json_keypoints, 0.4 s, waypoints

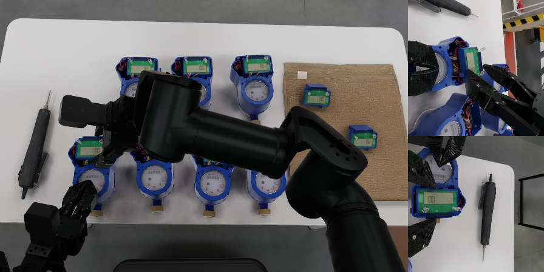R 389 218 140, -1 53 -85, 100 2 1, 52. L 305 236 115, 81 -14 -57, -17 -99 0, 0. Camera 152 0 943, 32 -3 -95, 1 -100 3
{"right": {"points": [389.7, 154.2, 241.1, 353.1, 217.5, 139.4, 425.1, 219.0, 139.9]}, "left": {"points": [207.0, 252.4, 182.7, 302.8, 225.8, 114.8, 306.2, 245.5, 114.8]}}

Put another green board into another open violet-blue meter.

{"right": {"points": [387.7, 153.8, 217.7, 357.0, 216.7, 115.7, 417.0, 217.8, 116.0]}, "left": {"points": [205.6, 252.9, 180.7, 300.9, 226.8, 111.9, 304.3, 246.5, 111.9]}}
